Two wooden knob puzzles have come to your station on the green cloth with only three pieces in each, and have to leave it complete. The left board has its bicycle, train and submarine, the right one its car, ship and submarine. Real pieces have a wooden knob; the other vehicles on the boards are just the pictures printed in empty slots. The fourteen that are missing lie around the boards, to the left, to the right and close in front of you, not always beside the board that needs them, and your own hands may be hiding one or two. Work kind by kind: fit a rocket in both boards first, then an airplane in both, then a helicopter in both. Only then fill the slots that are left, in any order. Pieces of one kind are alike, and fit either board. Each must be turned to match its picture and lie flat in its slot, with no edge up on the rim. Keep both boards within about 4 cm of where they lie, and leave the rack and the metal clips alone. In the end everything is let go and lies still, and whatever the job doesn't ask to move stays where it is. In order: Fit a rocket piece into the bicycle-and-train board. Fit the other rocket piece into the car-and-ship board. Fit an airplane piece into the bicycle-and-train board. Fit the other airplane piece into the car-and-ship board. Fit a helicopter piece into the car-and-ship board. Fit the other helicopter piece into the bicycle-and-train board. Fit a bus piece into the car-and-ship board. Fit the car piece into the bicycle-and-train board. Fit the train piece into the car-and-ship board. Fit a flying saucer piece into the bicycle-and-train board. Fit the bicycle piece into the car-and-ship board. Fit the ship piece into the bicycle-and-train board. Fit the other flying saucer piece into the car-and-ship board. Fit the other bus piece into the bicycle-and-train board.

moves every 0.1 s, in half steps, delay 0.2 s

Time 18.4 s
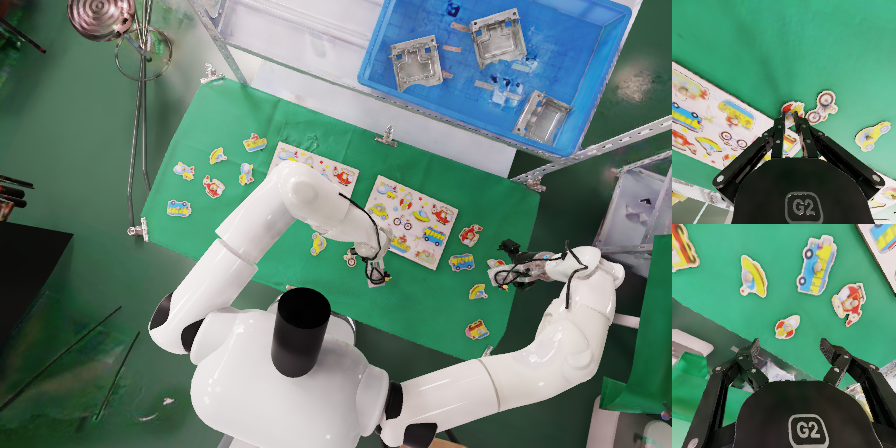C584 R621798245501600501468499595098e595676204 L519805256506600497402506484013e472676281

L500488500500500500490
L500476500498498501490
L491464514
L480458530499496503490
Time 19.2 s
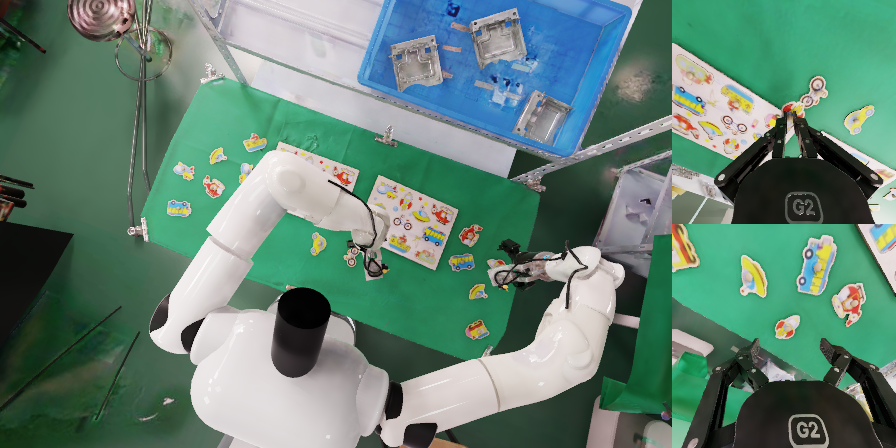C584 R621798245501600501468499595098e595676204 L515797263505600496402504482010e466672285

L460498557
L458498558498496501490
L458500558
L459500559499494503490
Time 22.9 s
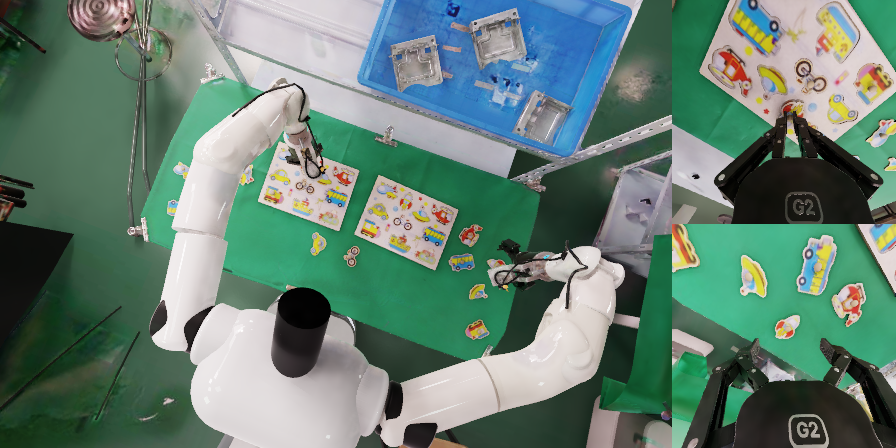C584 R621798245501600501468499595098e595676204 L470803326503600492407500464010e438682296

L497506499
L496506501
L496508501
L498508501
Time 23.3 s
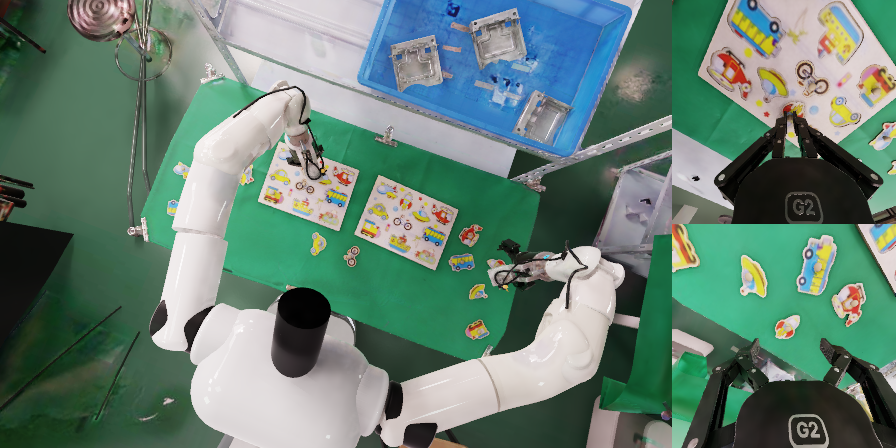C584 R621798245501600501468499595098e595676204 L471805325503600492407500464010e437683296

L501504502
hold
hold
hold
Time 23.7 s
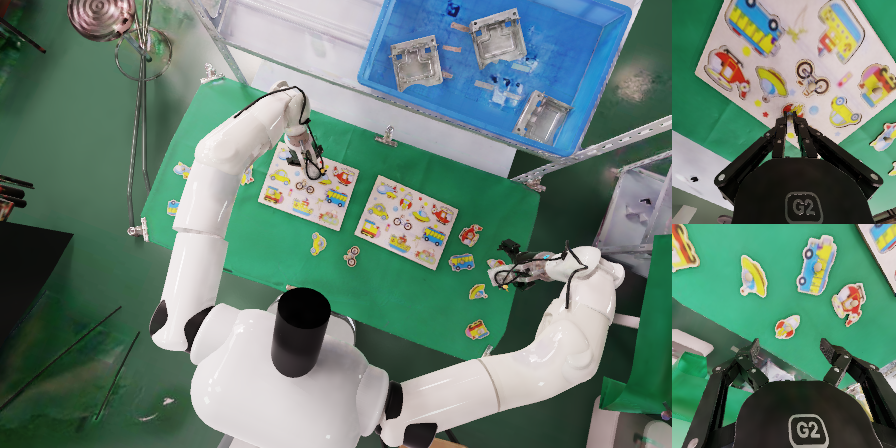C584 R621798245501600501468499595098e595676204 L471805325503600492407500464010e438683296

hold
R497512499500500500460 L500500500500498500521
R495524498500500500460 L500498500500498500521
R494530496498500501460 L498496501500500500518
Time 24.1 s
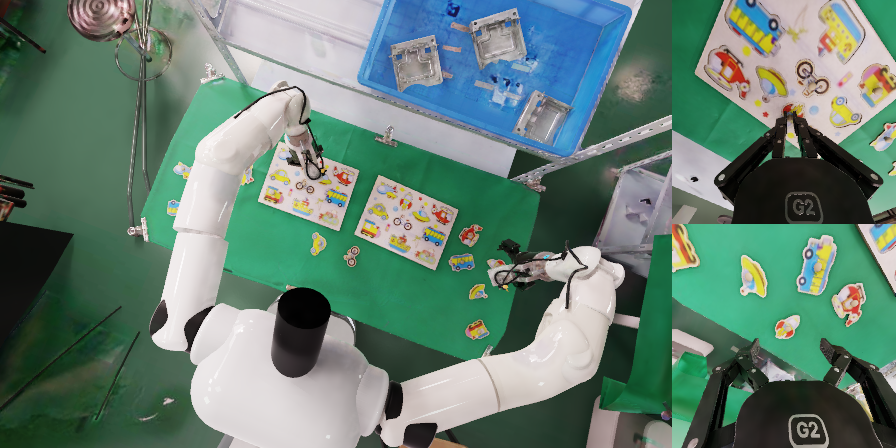C584 R621798245501600501468499595094e595676204 L471806325503600492407500464011e438683296

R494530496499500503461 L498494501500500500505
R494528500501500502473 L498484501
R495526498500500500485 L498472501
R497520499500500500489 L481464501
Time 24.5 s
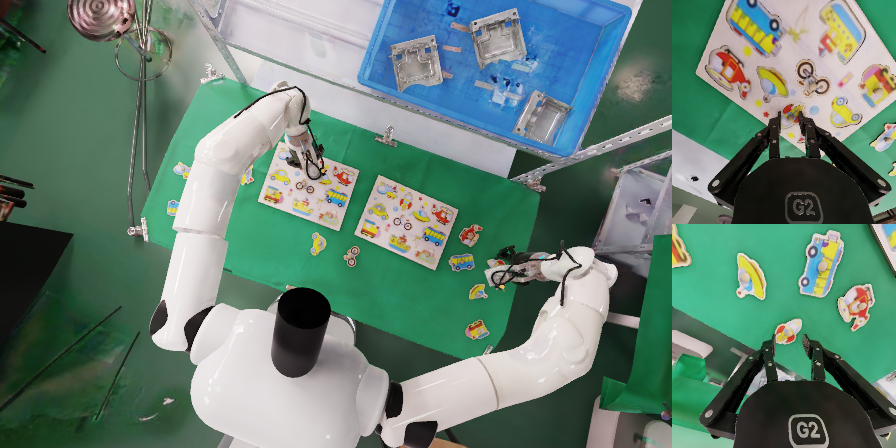C584 R620803244500600501468499595040e594679205 L471805325503600492407500464030e437683296

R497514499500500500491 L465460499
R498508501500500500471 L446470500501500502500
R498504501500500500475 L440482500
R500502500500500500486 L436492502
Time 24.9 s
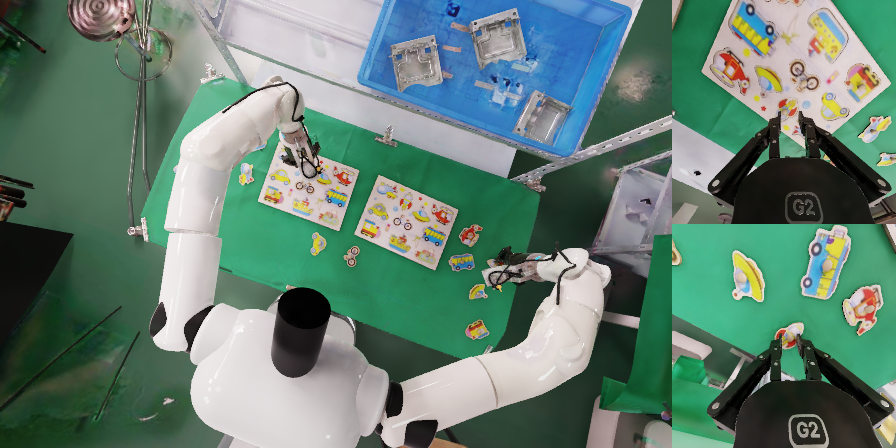C584 R620807244501600501468499595020e594680205 L467799325503600493407500464030e431678297

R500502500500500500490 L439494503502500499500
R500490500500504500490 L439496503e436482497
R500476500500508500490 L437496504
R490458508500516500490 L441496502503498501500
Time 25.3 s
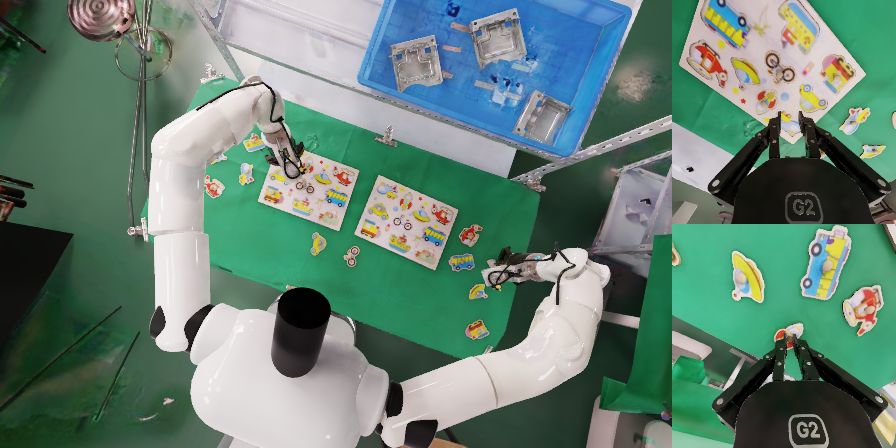C584 R620807244500600501468499595011e594680205 L455797325503600493406500465030e419676297

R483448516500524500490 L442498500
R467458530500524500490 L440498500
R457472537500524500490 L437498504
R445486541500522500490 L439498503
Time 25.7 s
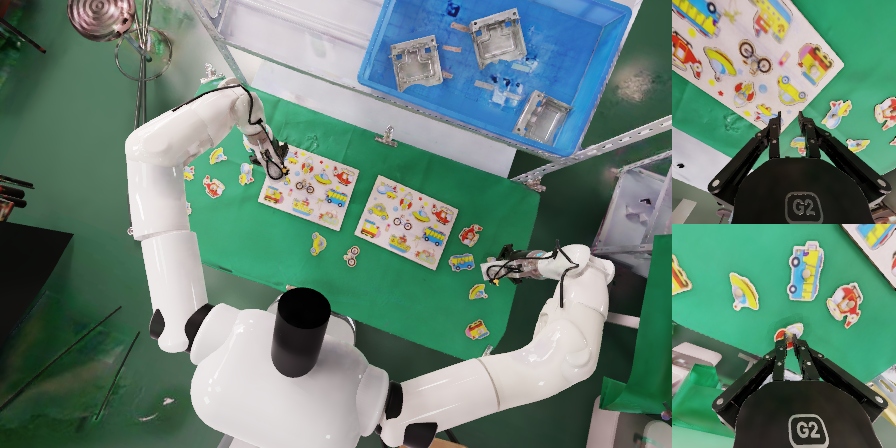C584 R616800246500600501482500598011e595676205 L444797325502600494406500465030e409674296

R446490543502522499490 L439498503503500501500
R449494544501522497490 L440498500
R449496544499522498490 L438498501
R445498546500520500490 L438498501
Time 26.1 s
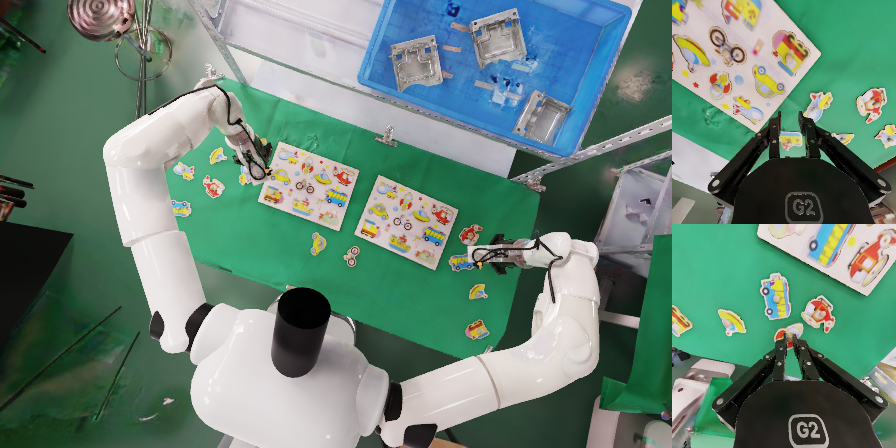C584 R606797253500600500501500600011e593673208 L432797325502600495406500465030e400673293

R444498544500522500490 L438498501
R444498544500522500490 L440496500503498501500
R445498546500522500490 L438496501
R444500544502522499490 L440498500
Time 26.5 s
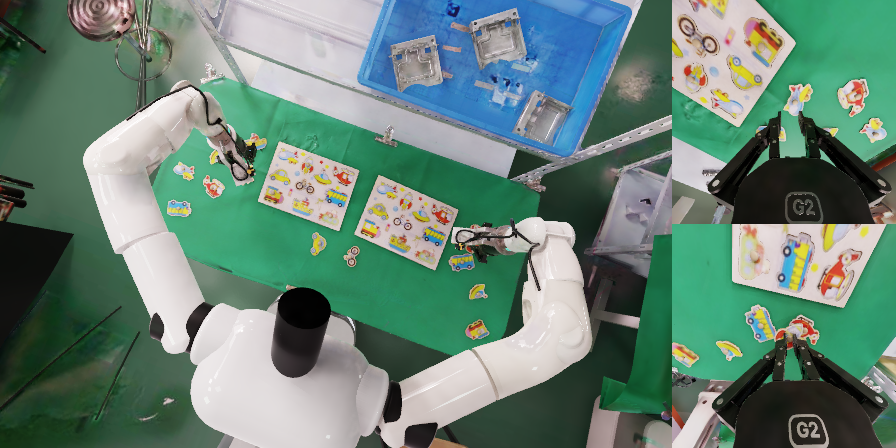C584 R595797261500600500520500598011e591672215 L420797325502600496406500466030e392673290

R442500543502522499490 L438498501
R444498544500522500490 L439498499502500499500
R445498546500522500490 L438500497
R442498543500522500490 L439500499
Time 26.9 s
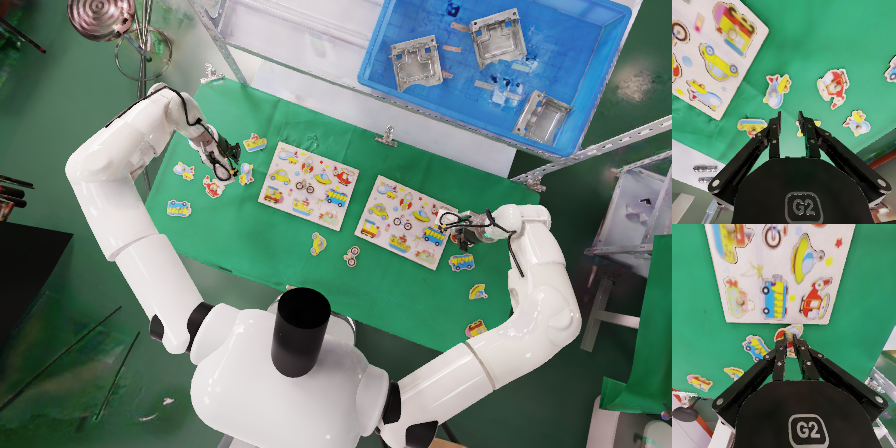C584 R585797270501600500538499593011e586672222 L409797325502600497406501466030e385673287

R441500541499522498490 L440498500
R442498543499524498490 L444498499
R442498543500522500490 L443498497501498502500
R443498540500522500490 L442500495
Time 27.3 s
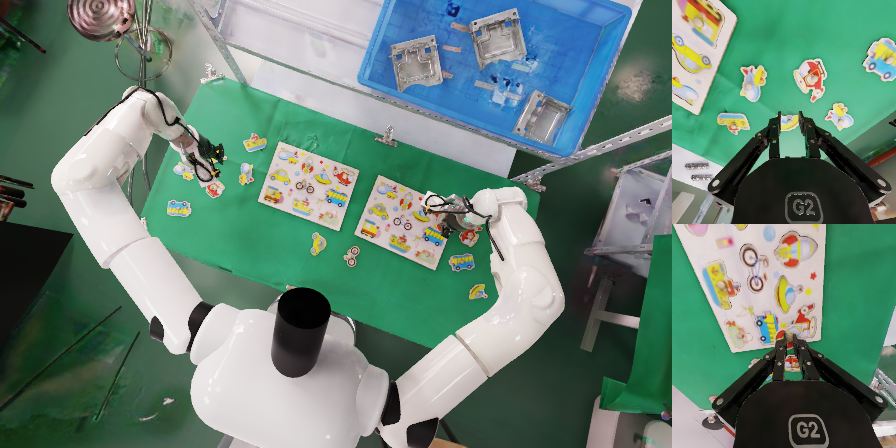C584 R574797278501600500554499584011e580671231 L397797326502600498406501467030e379673283

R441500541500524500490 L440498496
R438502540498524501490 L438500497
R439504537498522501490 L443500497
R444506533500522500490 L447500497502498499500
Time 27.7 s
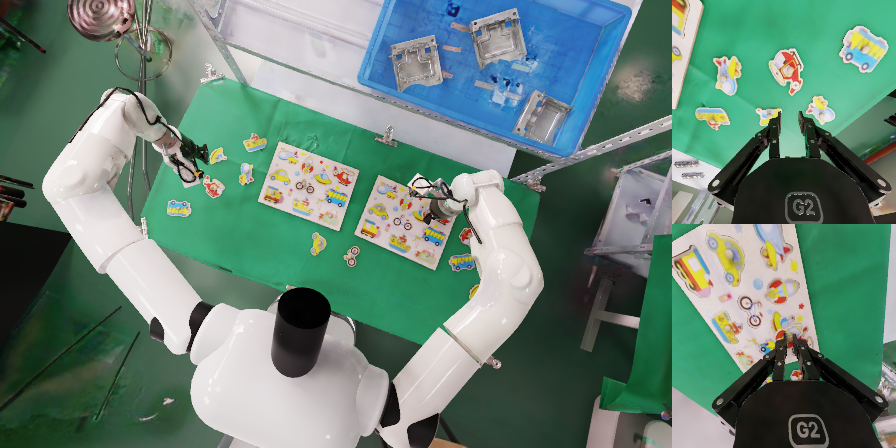C584 R563797287501600500569499573011e572672239 L385797326501600499405500467030e375674280

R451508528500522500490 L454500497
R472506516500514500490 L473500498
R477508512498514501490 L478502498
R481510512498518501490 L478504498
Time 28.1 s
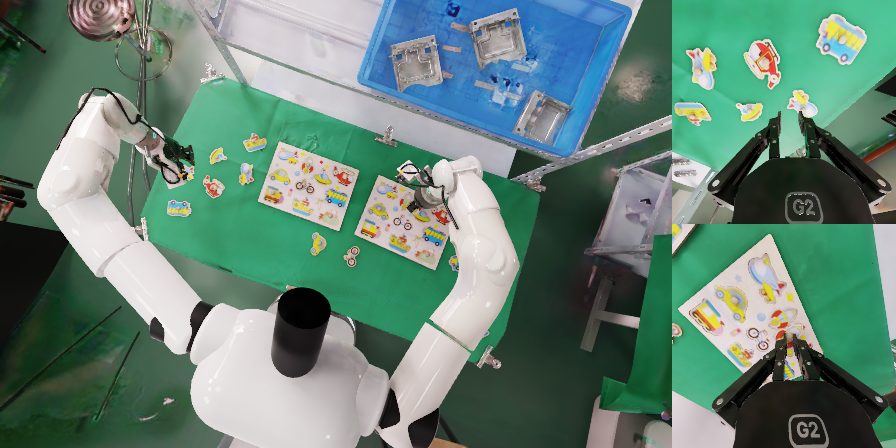C584 R554798293501600500580499560011e563674246 L375797325501600499405500467030e373674278

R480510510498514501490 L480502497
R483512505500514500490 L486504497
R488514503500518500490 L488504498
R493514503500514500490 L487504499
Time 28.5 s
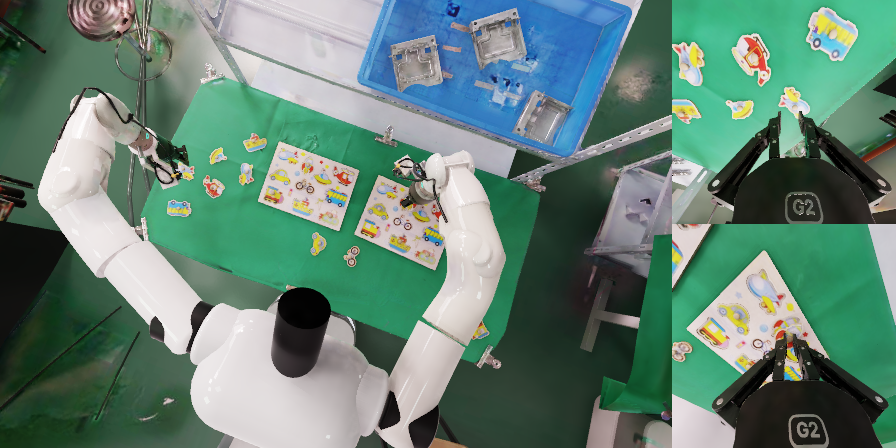C584 R551799296501600500586500551011e559676249 L370798325501600500406501467030e373675278

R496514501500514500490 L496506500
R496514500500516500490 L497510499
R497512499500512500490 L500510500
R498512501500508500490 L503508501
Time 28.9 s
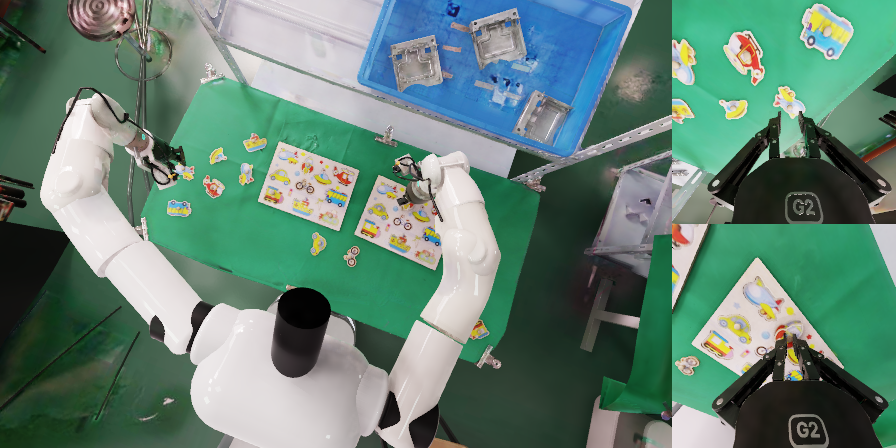C584 R549802296501600500591500541011e557677249 L368799325501600499406500467030e373676278

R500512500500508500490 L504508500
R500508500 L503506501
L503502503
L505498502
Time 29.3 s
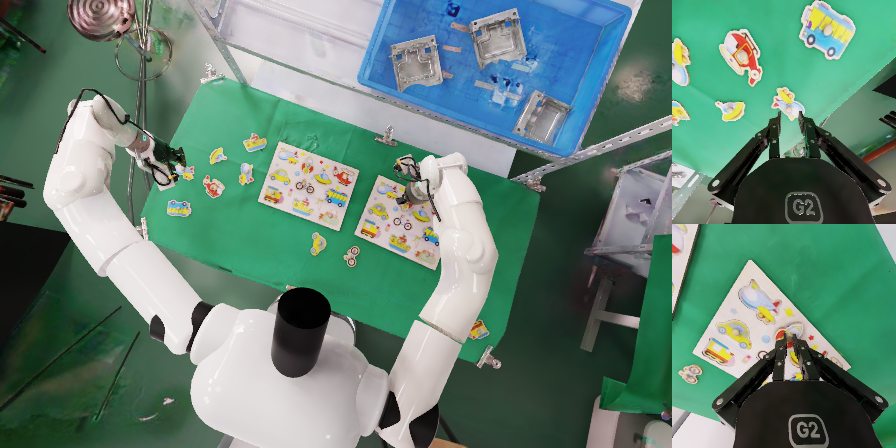C584 R549804296501600500594500535011e557679249 L367801325501600499406500467030e373677278

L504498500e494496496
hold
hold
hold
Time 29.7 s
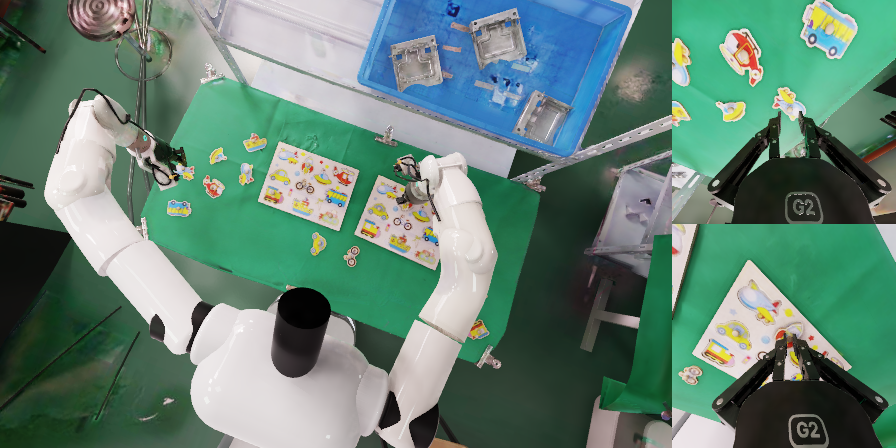C584 R549804296501600500594500534011e556679250 L368802325501600499406501467030e374678278

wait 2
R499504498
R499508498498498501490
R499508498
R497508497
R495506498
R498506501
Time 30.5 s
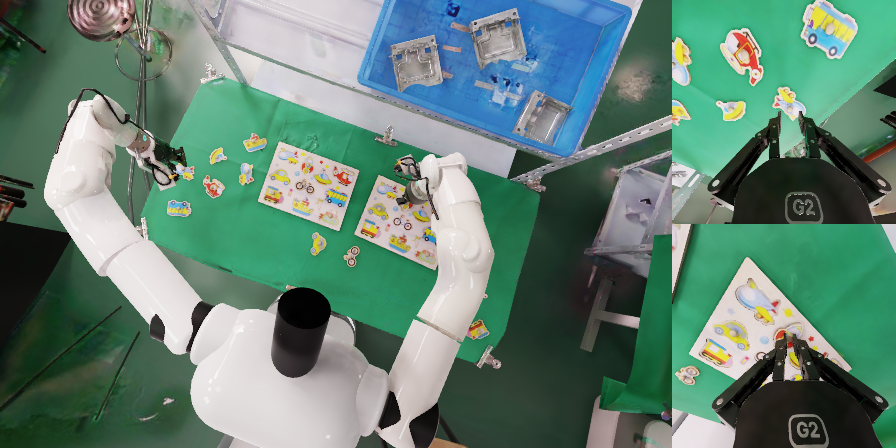C584 R550805296501600499594500535011e556680250 L368801325501600499406501467030e374678278

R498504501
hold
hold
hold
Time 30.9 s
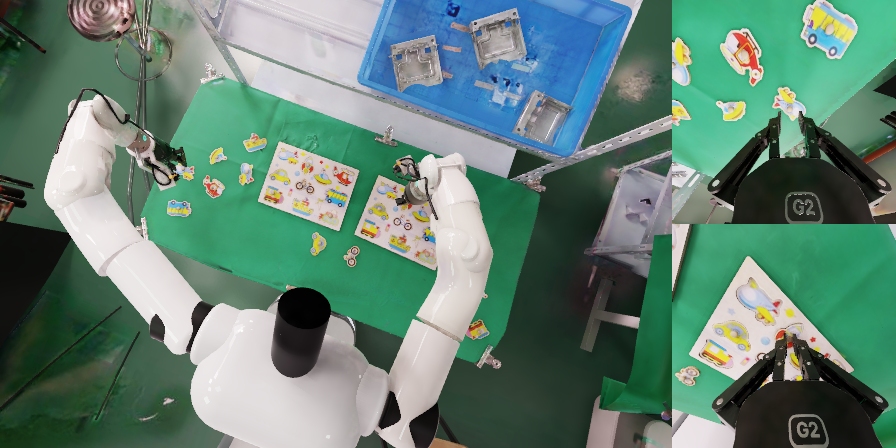C584 R549806296500600499594500535011e555681250 L368801325501600499406501467030e373678278

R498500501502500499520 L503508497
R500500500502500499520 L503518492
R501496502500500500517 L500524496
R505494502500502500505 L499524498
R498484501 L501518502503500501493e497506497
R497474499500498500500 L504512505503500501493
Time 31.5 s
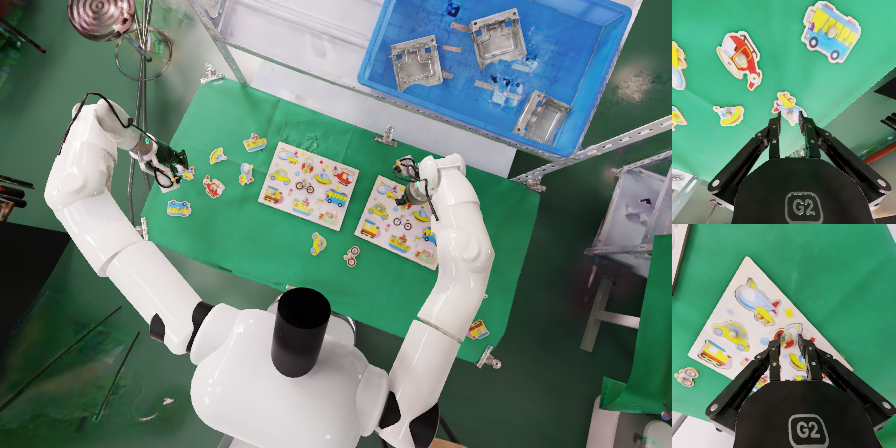C584 R549806296501600499594500535030e556680250 L368805324501600499406501466030e373679278

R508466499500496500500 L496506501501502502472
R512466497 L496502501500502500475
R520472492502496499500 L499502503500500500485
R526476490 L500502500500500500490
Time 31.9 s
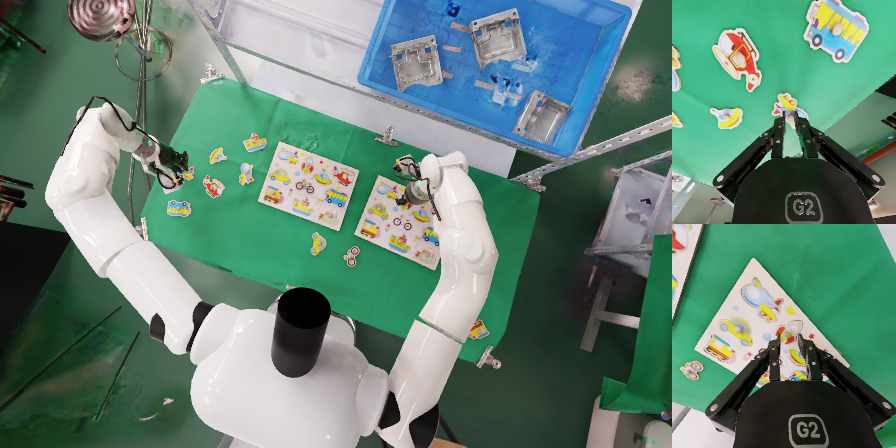C584 R549802295500600499593500537030e557677249 L368807324501600500406501467013e373679277

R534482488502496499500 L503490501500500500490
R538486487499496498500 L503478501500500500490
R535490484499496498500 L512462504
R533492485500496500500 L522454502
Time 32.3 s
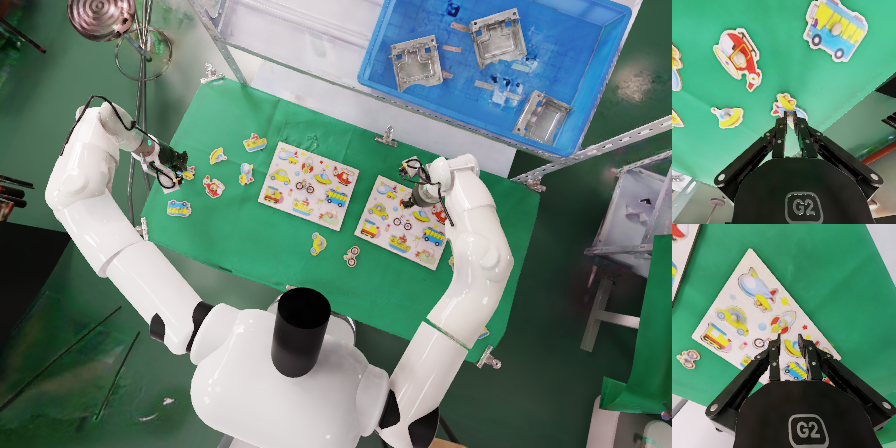C584 R554798293500600499592500540030e562674247 L369805324501600500406501467011e373679277

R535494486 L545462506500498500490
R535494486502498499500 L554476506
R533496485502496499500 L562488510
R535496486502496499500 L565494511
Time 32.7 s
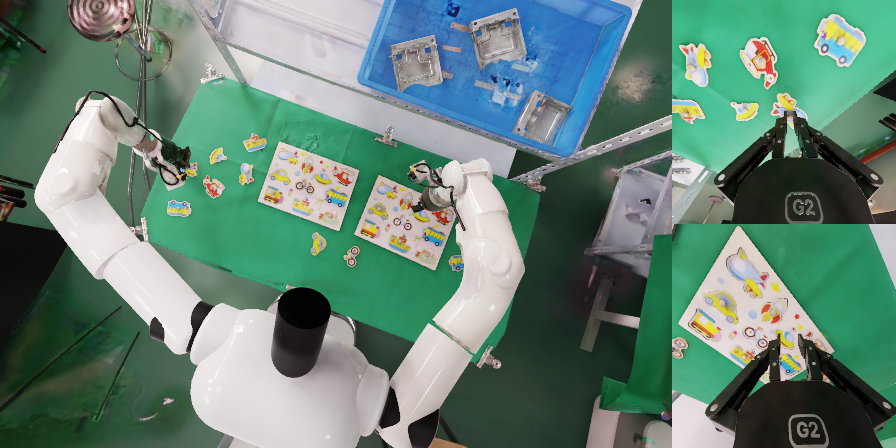C584 R560797290500600499590500543030e566673244 L375798325501600500407501464011e372674277

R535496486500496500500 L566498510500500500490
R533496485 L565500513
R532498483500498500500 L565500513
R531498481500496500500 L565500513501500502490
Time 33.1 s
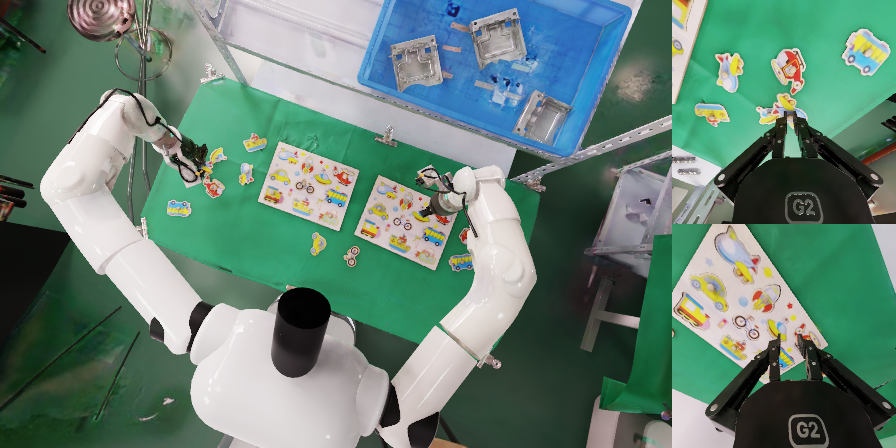C584 R566797287500600499589500546030e571673240 L388797326501600499407501463011e376673280

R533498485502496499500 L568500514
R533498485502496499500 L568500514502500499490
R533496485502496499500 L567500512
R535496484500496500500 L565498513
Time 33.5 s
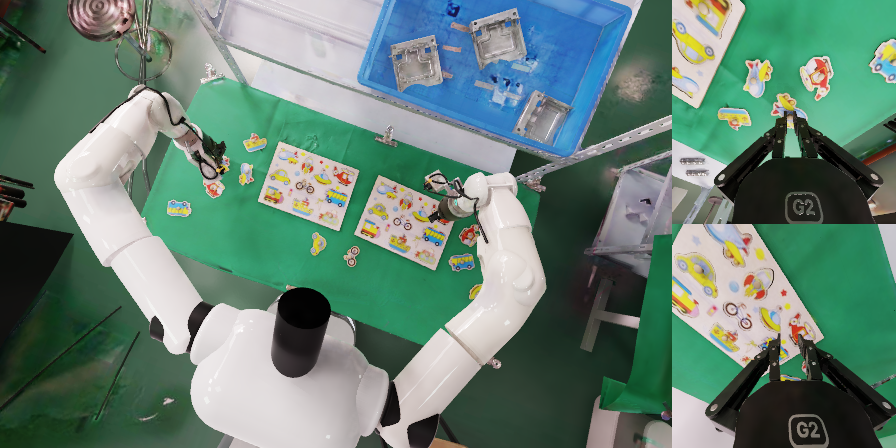C584 R571797283500600499587500549030e575672237 L401797328501600499408500462011e382673285

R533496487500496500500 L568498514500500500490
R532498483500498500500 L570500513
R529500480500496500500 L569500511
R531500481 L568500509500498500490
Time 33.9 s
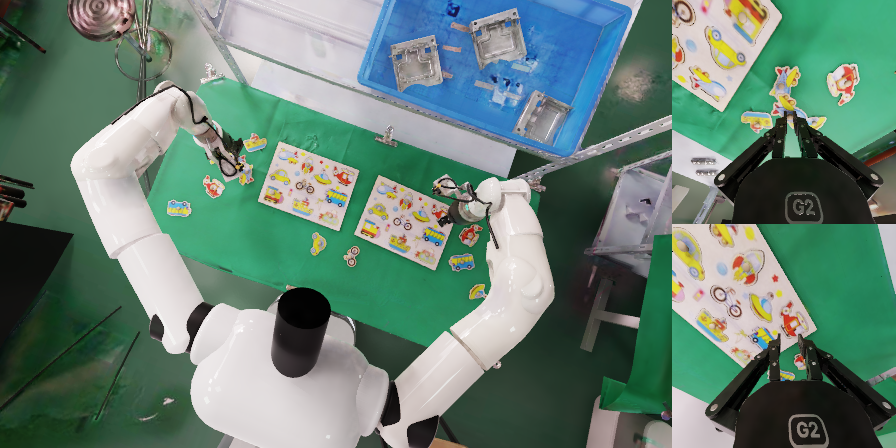C584 R578797281500600499586500552030e578672234 L414797330501600500408501461011e389672289

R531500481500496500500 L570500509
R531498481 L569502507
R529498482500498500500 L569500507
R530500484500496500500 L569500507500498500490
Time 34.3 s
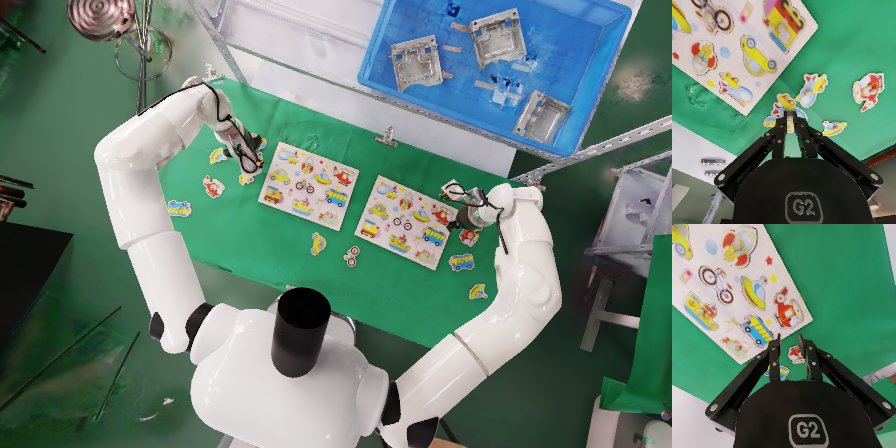C584 R583797277500600499584500555030e581673231 L428797332501600500409501459011e399673293

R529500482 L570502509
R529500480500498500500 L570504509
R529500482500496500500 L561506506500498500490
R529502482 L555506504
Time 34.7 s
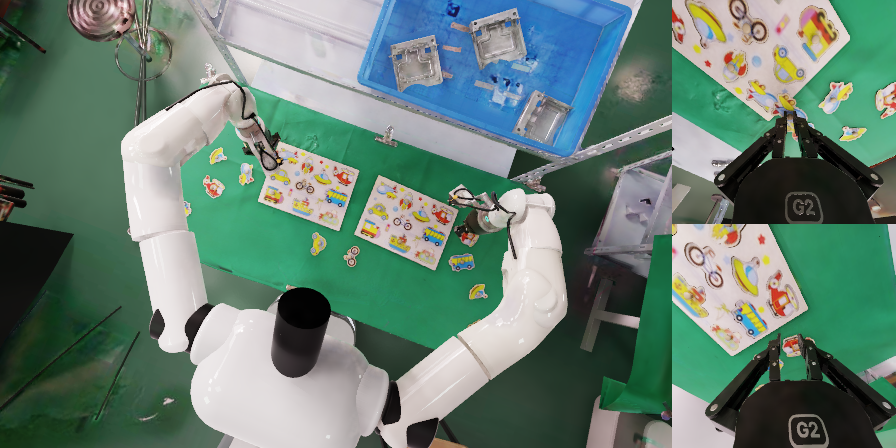C584 R589797274501600499582500557030e583673228 L441797334501600500409501458011e410673296

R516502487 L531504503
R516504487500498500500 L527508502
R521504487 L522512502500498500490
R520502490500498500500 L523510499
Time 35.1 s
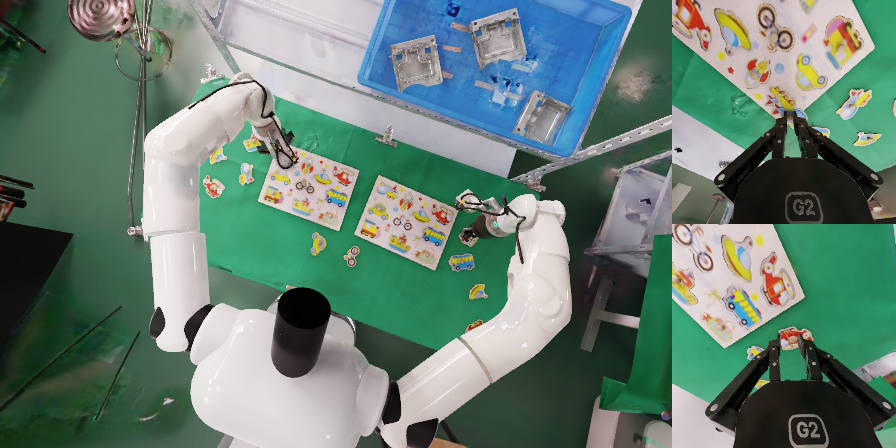C584 R594798271501600499581500559030e584673225 L449798335501600501409501457011e418675297

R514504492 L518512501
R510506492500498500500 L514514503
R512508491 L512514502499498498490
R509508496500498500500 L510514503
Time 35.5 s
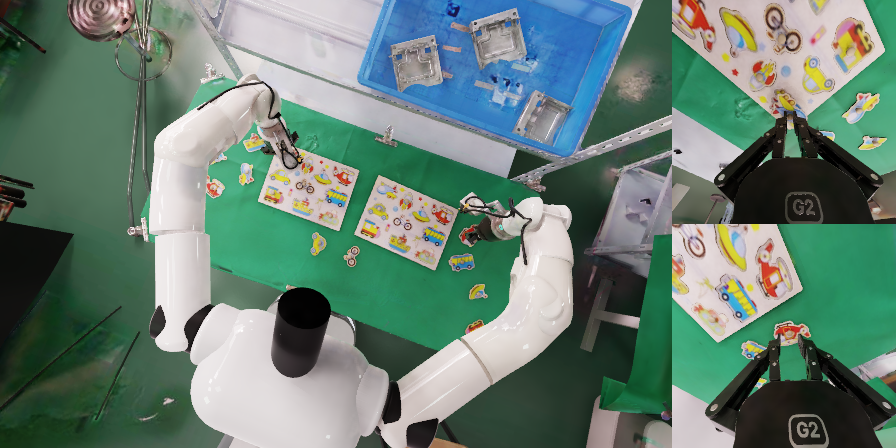C584 R597798270501600499579500561030e585674224 L452800335500600500410500457011e422676297

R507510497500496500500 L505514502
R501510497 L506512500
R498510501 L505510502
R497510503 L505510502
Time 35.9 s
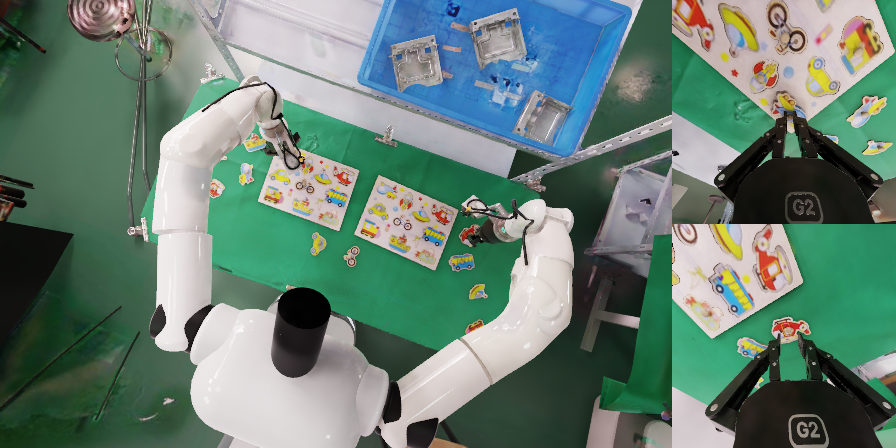C584 R599800268501600499578500562030e585676224 L453803335501600500410501456011e423678297

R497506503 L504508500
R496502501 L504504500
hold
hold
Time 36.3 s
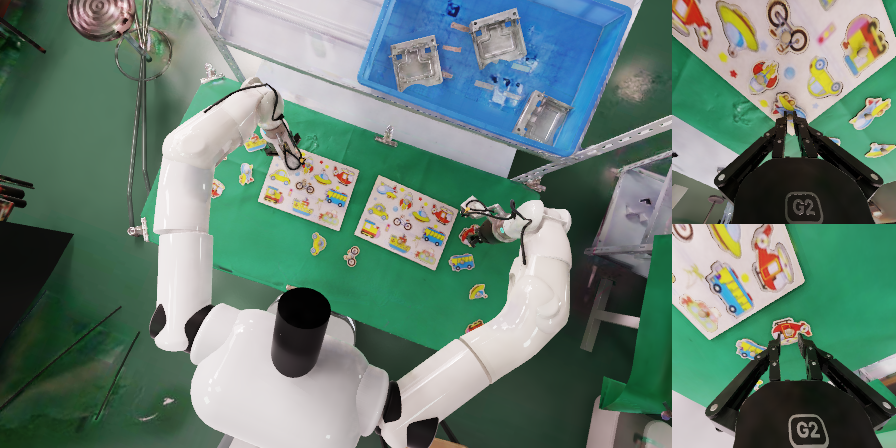C584 R599802268501600499578500562030e585677224 L454804335501600500410501456011e424679297

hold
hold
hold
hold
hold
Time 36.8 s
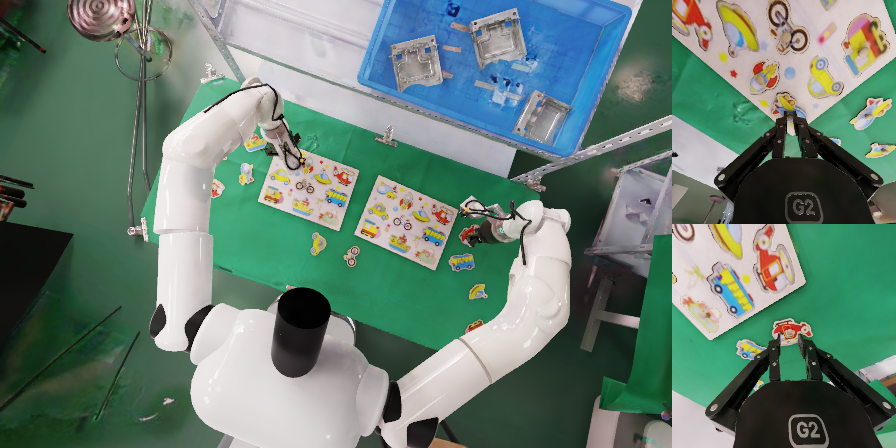C584 R599802268501600499578500563030e585677224 L454804335501600500410501456011e424680297

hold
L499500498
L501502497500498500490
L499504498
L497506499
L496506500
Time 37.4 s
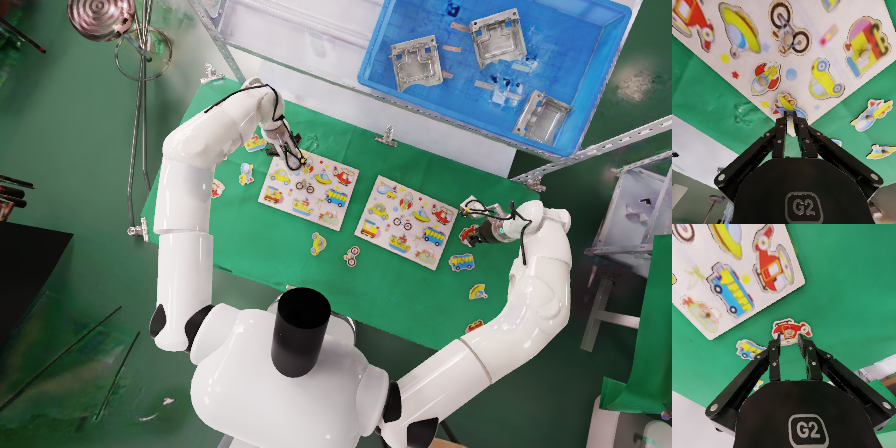C584 R599802268501600499578500563030e585677224 L454805335501600500411501455011e424680297

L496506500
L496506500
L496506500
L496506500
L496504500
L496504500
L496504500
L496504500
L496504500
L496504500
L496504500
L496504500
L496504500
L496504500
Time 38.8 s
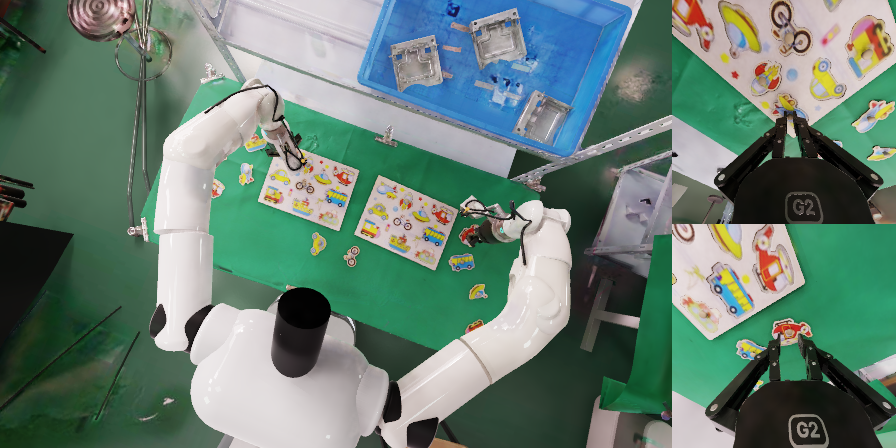C584 R599802268501600499578500563030e585677224 L454805335502600500411501455011e424680297

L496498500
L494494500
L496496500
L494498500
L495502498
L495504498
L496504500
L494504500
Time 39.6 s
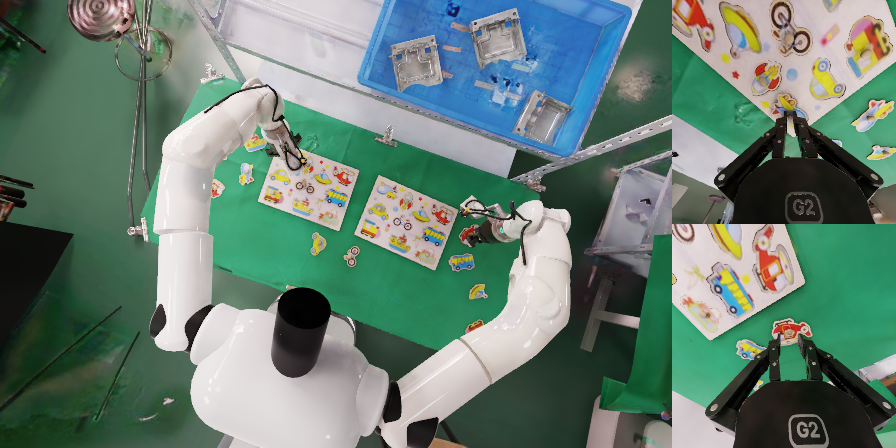C584 R599802268501600499578500563030e585677224 L454805335501600500411501455011e424680297

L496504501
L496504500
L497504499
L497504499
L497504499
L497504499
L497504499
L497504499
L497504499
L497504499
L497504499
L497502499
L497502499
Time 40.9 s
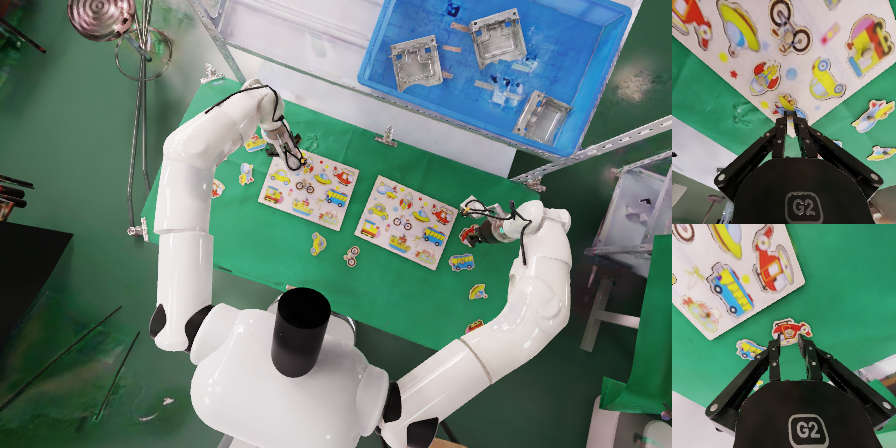C584 R599802268501600499578500563030e585677224 L454806335501600500411501455011e424680297

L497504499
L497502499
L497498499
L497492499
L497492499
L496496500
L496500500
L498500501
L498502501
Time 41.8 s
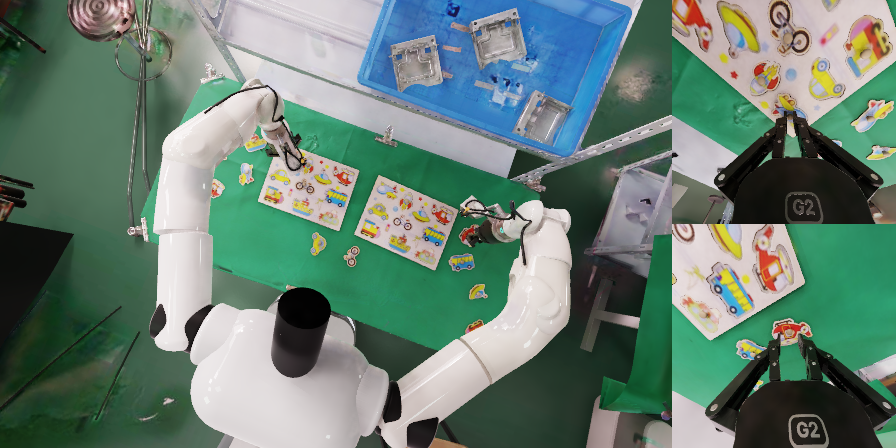C584 R599802268501600499578500563030e585677224 L454805335501600500411501455011e424680297

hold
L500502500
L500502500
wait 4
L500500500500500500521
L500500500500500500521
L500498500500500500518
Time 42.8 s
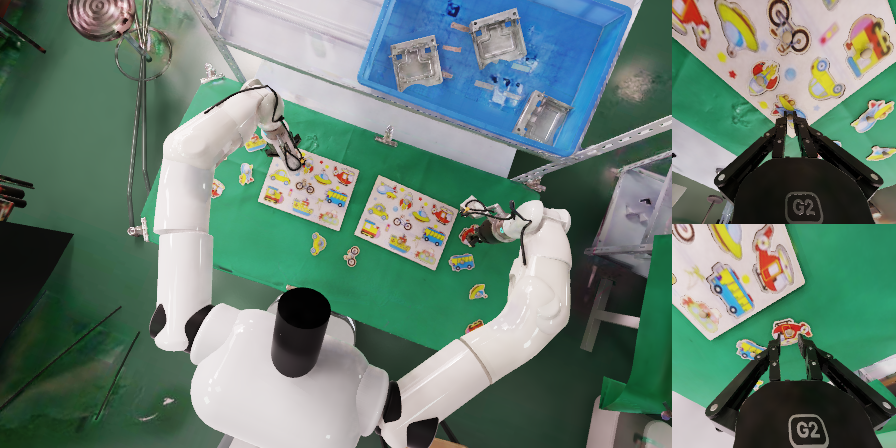C584 R599802268501600499578500563030e585677224 L454806335501600500411501455012e424680297

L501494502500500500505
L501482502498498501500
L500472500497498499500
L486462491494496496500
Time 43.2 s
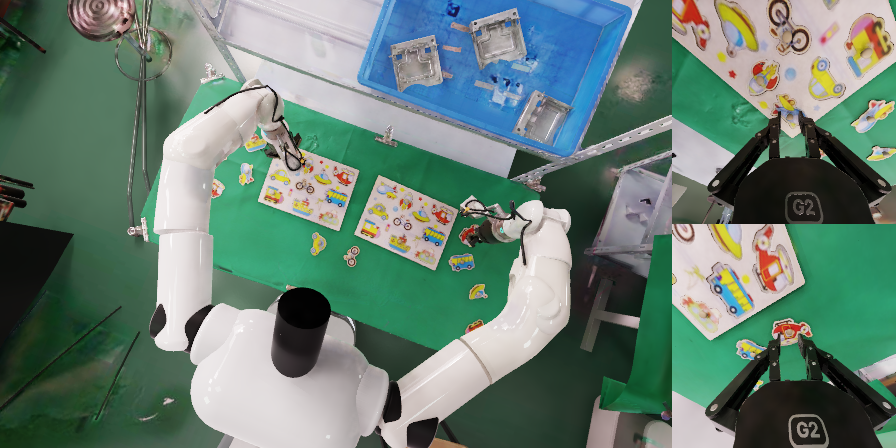C584 R599802268501600499578500563030e585677224 L453805335501600500411501455030e423680297

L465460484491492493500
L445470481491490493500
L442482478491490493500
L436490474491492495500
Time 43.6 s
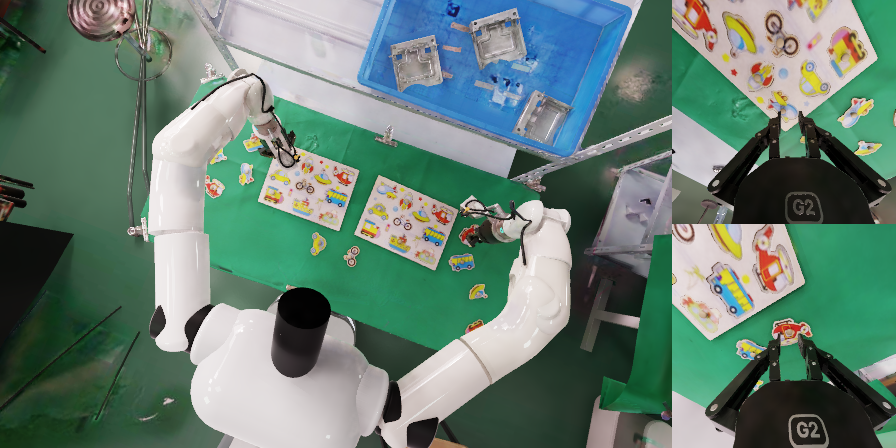C584 R599802268501600499578500563030e585677224 L449799333504600496412502452030e419677297

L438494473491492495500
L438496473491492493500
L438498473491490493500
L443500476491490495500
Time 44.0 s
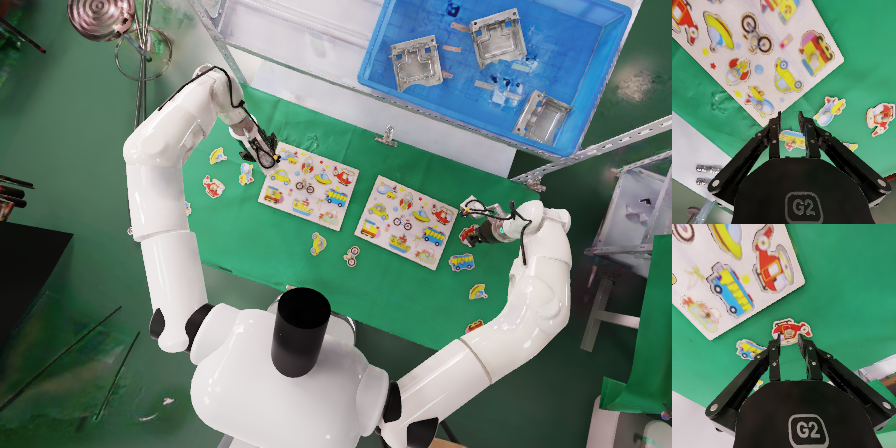C584 R599802268501600499578500563030e585677224 L437797329508599490414502448030e407676296

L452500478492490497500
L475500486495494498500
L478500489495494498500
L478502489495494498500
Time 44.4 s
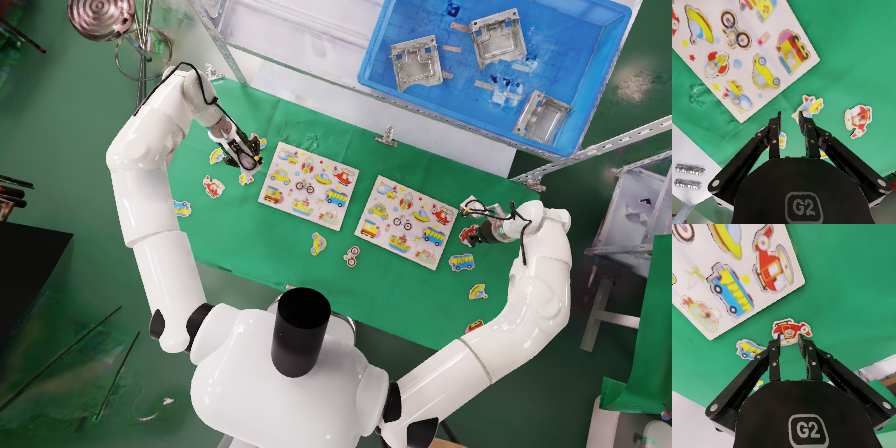C584 R599802268501600499578500563030e585677224 L427797325512598486418502443030e400678294

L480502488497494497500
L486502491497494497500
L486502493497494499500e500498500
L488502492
